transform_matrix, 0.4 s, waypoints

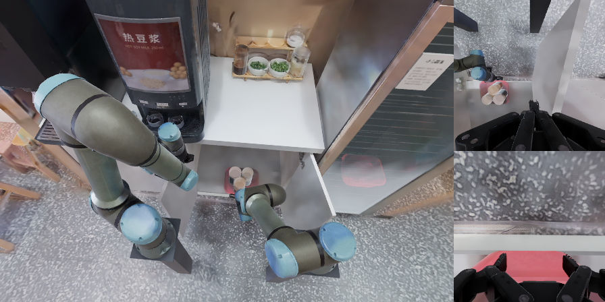R 483 -34 60, 34 0 -94, -1 100 0, 88. L 361 272 750, 13 -1 -99, -1 100 -1, 1. Camera -191 33 1799, 52 3 -85, 8 -100 2
right matrix: -0.940 -0.006 0.342 0.483 -0.006 1.000 0.002 -0.034 -0.342 0.000 -0.940 0.060; gripper: 0.088
left matrix: -0.992 -0.008 0.129 0.361 -0.009 1.000 -0.006 0.272 -0.129 -0.007 -0.992 0.750; gripper: 0.001

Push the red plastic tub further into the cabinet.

right matrix: -0.938 -0.006 0.346 0.530 -0.004 1.000 0.005 -0.034 -0.346 0.003 -0.938 0.061; gripper: 0.087
left matrix: -0.996 -0.006 0.092 0.373 -0.006 1.000 0.001 0.354 -0.092 0.000 -0.996 0.746; gripper: 0.000
